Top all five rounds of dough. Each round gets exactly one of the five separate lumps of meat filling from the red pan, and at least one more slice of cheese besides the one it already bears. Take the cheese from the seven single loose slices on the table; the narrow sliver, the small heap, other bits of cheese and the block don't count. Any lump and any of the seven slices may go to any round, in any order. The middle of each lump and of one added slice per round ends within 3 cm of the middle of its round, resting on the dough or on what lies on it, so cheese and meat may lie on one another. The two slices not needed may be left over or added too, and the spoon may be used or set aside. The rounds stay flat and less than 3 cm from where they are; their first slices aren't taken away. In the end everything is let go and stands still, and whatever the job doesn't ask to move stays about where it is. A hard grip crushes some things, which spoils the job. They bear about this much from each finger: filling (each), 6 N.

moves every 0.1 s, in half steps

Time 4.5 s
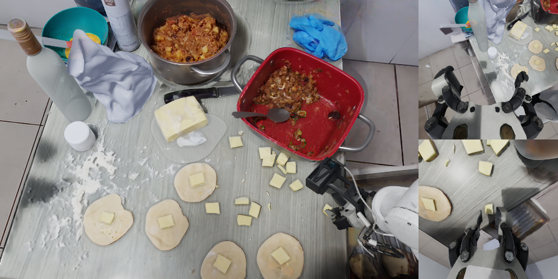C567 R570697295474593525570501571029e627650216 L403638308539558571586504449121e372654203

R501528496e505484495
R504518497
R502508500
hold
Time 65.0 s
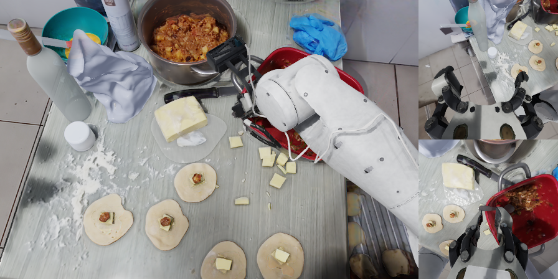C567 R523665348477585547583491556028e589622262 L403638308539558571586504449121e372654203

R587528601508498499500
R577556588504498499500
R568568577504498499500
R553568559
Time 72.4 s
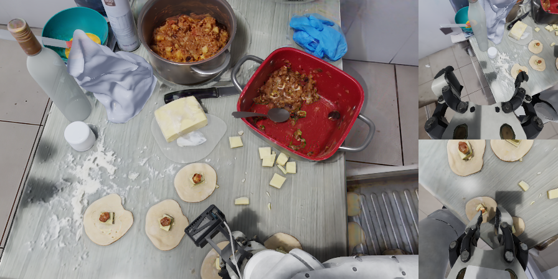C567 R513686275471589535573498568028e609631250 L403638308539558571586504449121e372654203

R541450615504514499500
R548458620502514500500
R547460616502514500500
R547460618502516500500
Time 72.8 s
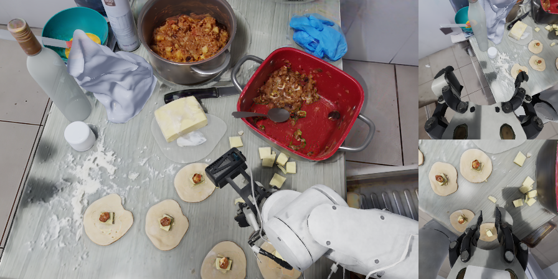C567 R522678298475589538579496561028e610627249 L403638308539558571586504449121e372654203

R545460619502514498500e489470506
R545464619502514498500e482470513
R547468618502514498500
R547478618502512500500
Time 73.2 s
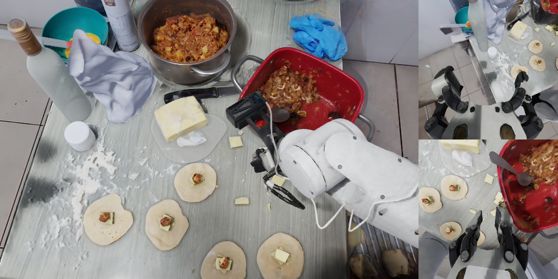C567 R531672322479589541584495555028e606623252 L403638308539558571586504449121e372654203

R548484620502512500500
R547504618502514498500
R547522616500514498500
R541542601500512500500
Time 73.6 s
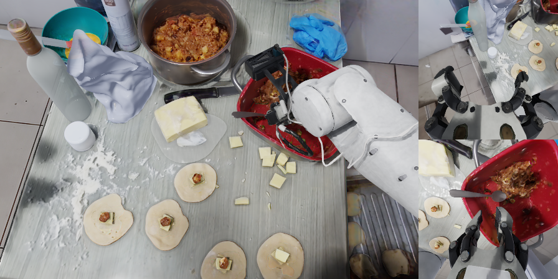C567 R540673345483588544588493548028e598624258 L403638308539558571586504449121e372654203

R537552592500514500500
R530554568498508498500
R524550555500504498500
R518536540
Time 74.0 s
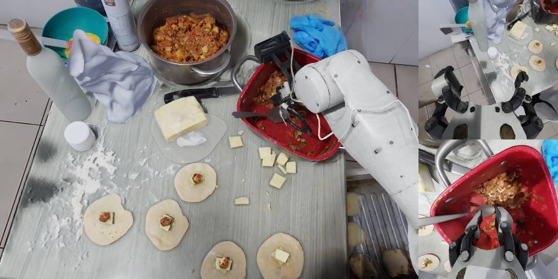C567 R545683359486588545590492543028e590628262 L403638308539558571586504449121e372654203

R512528527
R506512513
R503506504
hold
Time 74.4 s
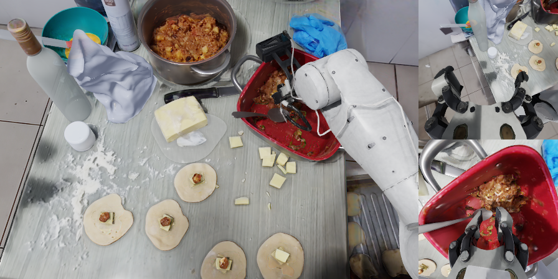C567 R546685361486589544590492543028e588629264 L403638308539558571586504449121e372654203

hold
R502520502
R502540502
R502552498
R502552498
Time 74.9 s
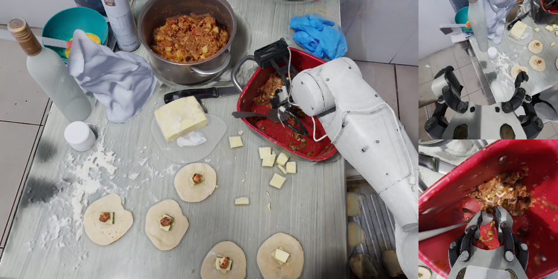C567 R546692362486588545590492543028e588632264 L403638308539558571586504449121e372654203

R502540498
R502528498
R502512500500502500495
R502504500498502500495
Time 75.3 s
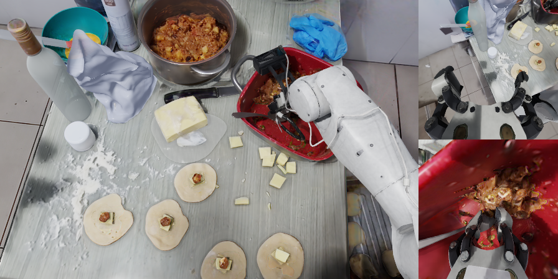C567 R546697362487589544590492543026e588634264 L403638308539558571586504449121e372654203

R502500500500500500495
R500500500500500500495
R500500500500500500495
R502500500500500500495
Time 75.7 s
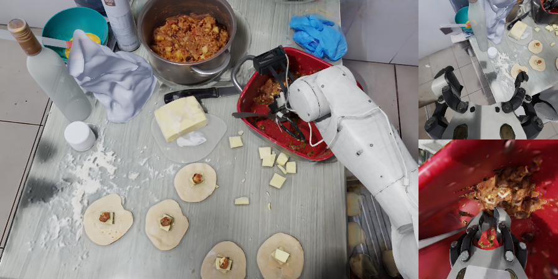C567 R546697362486589544590492543020e588634264 L403638308539558571586504449121e372654203

R502500500500500500495
hold
hold
hold
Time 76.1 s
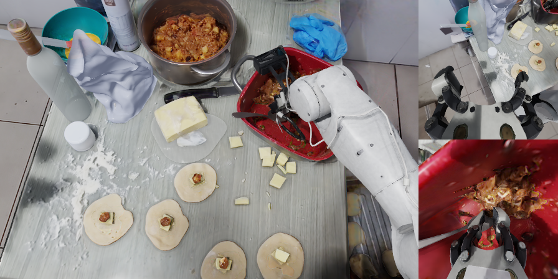C567 R547697362487589544590492543017e588634264 L403638308539558571586504449121e372654203

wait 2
R500488498
R501474496
R503450493
R505432491
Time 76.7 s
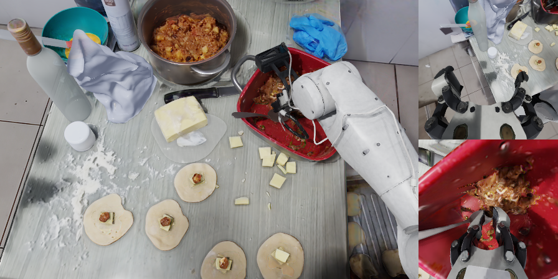C567 R547692360487589544590492543017e589632263 L403638308539558571586504449121e372654203

R501452496
R500480502
hold
hold
R499482478
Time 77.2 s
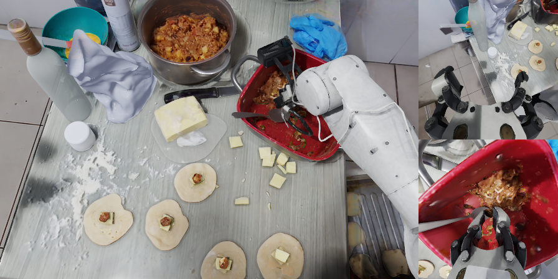C567 R548687359487589544590492543017e591629262 L403638308539558571586504449121e372654203

R496462458
R494440432498498500500
R492428414494498501500
R490432400494498501500
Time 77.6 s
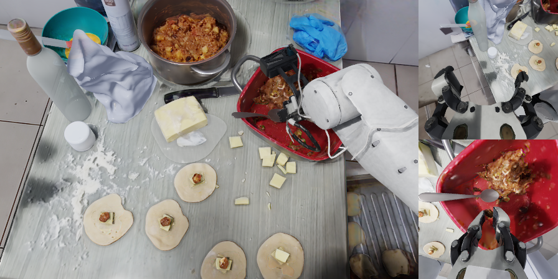C567 R547677344487590540590494543017e600625256 L403638308539558571586504449121e372654203

R489440393496496499500
R489466382494496499500
R491484378494498499500
R490506376494498499500
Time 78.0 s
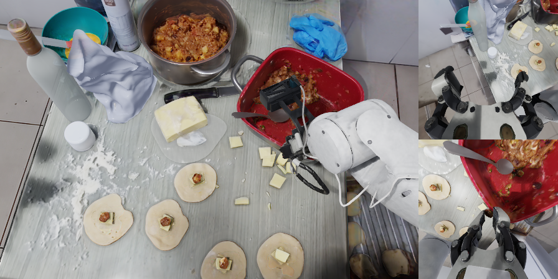C567 R545672319487593536590496543017e610622247 L403638308539558571586504449121e372654203

R489516378494496499500e543484449
R491528378492496499500e538486452
R495534383493498497500
R493540382494498499500
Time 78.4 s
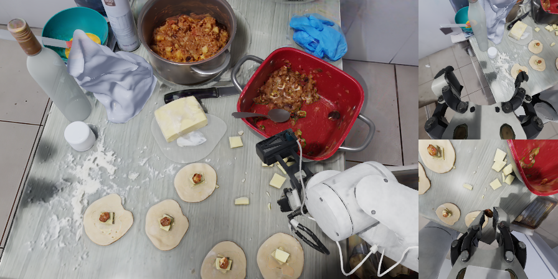C567 R543678295487594530590498544017e618621238 L403638308539558571586504449121e372654203

R491544382492496499500
R493550394492496499500
R492556404492498499500e515504476
R494560432494498499500e508504487
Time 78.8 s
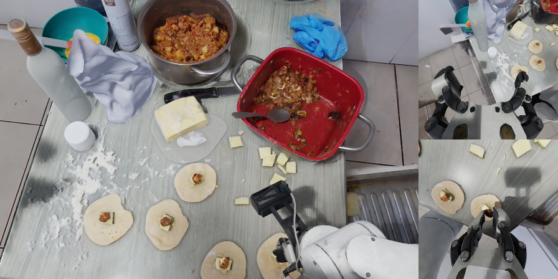C567 R541688275487596525589500546017e622624233 L403638308539558571586504449121e372654203

R500560458496498499500
R501550480
R501540490
R500520498
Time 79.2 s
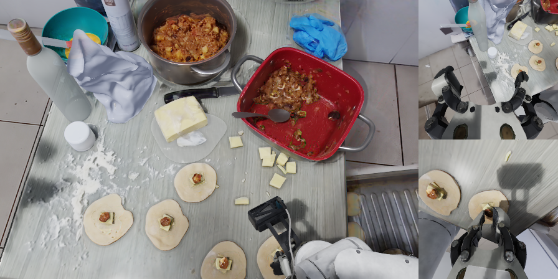C567 R541697271487596524589500546017e622626232 L403638308539558571586504449121e372654203

R500508498
hold
hold
hold
R500500500500500500509
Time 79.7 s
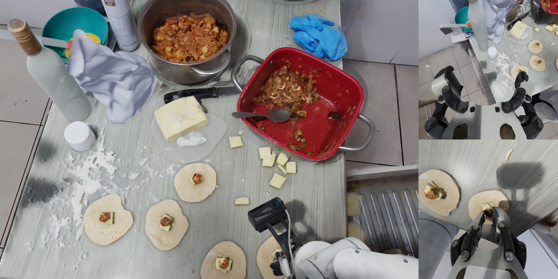C567 R541697271487596523589501546018e622627232 L403638308539558571586504449121e372654203

R500500500500500500509
R500500500500500500506
hold
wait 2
R500480500
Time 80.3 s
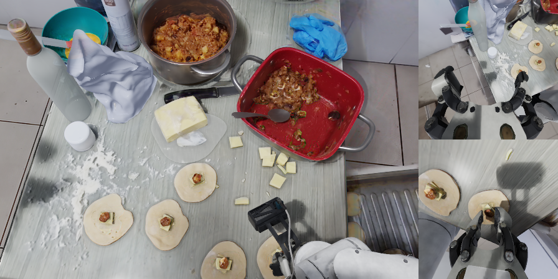C567 R541697270487597523589501546025e623626232 L403638308539558571586504449121e372654203

R500460500
R516432514504500501500
R532416524508500503500
R554428539511502505540
